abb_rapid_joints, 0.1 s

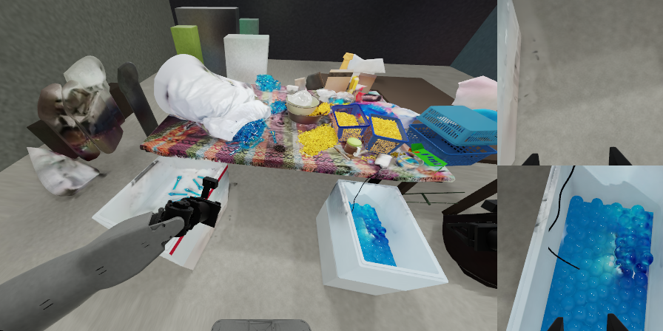R joints 44 -43 -46 117 -47 -50 15, 391 -597 194, 71 0 -71, 0 -100 0, 22. L joints 17 63 -39 -134 96 43 -52, 461 182 188, 58 -21 -79, -34 -94 0, 36. Torso joints -371. Base. Camera 161 59 715, 69 0 -72, 0 -100 0
T_ROB_R: MoveAbsJ [44.5,-42.7,-45.6,116.9,-46.6,-50.3,15.2], vmax, fine, tool0;
T_ROB_R: g_MoveTo 22.1;
T_ROB_L: MoveAbsJ [16.8,63.4,-39.4,-133.5,96.2,42.7,-51.9], vmax, fine, tool0;
T_ROB_L: g_MoveTo 35.5;
Set_torso [-371.1];
Set_base [0.0,0.0,0.0];

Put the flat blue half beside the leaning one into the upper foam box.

T_ROB_R: g_MoveTo 21.7;
T_ROB_L: g_MoveTo 35.3;
Set_base [10.0,-1.0,0.0];
